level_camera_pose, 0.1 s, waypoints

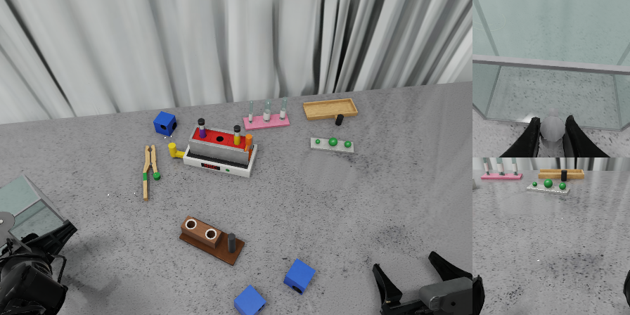R 307 602 214, -19 25 95, 98 -3 20, 100. L -369 559 228, -60 59 55, 65 -4 76, 17. Camera 657, 0 80 60, 100 0 0
R577651304481525595598497520100 L408640307440559555565496576017

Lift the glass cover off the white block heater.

L406640307438558553566501576000
